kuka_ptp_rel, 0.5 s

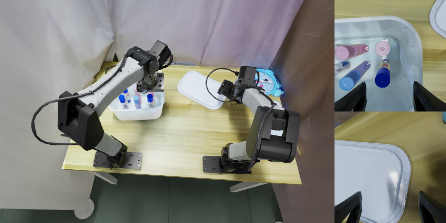R joints -7 78 39 -17 -9 19, 331 -248 82, 58 8 -81, -30 -91 -30, 70. L joints -32 81 74 -68 -9 -34, 262 99 181, 29 0 -96, 5 -100 1, 56. Camera -187 26 833, 47 1 -88, 4 -100 2

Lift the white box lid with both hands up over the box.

R: PTP_REL {A1 -0.07, A2 1.27, A3 -1.72, A4 3.20, A5 0.10, A6 0.08}
R: GRIP(69.8)
L: PTP_REL {A1 5.48, A2 24.30, A3 28.15, A4 3.33, A5 21.02, A6 25.33}
L: GRIP(69.7)
